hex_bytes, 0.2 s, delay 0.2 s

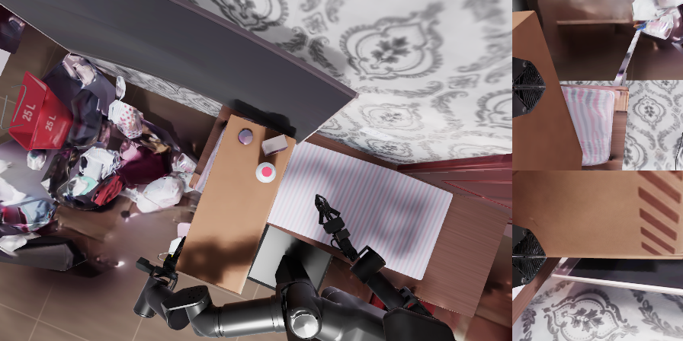R 268 1126 -71, -41 31 86, 89 -6 45, 0. L -330 1214 -274, 24 77 59, 30 -64 71, 0. Camera 1433, 0 100 4, 100 0 0

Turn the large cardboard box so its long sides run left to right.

8117E180A8258147F2FFF7E884584D7FB7DC7C9FFF
